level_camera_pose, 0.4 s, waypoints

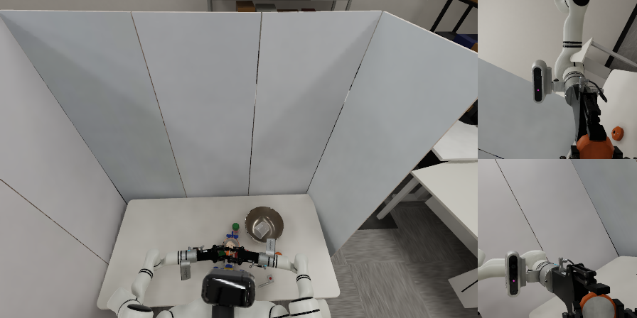R -28 1095 381, -99 4 17, 17 41 90, 42. L -46 1097 386, 98 11 15, -3 91 -42, 41. Camera 1295, 1 75 66, 100 -1 0
R493774345401504517517541590042 L488774346598511515497591458041

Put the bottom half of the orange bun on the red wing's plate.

R493774345401504516517541590024 L488774346598510515497591458056
